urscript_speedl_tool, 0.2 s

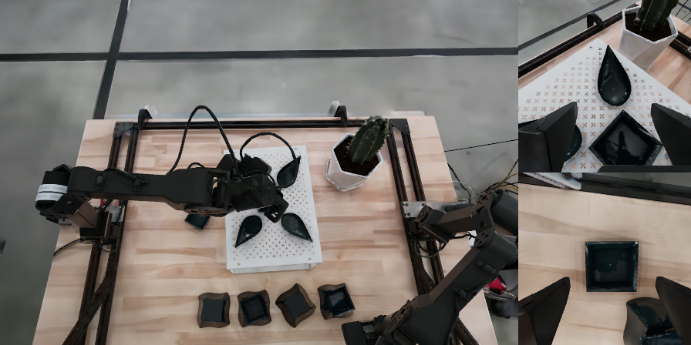R 288 846 -72, 2 99 -17, -99 0 -14, 72. L 26 686 267, 54 68 49, 73 -8 -68, 60. Camera 914, 0 92 39, 100 0 0

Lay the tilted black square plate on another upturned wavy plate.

speedl(in_tool([-0.003, 0.001, -0.002, 0.00, 0.01, 0.02]), a=5) # right
rq_move(23) # right
speedl(in_tool([0.000, 0.000, 0.000, 0.00, 0.00, 0.00]), a=5) # left
rq_move(62) # left
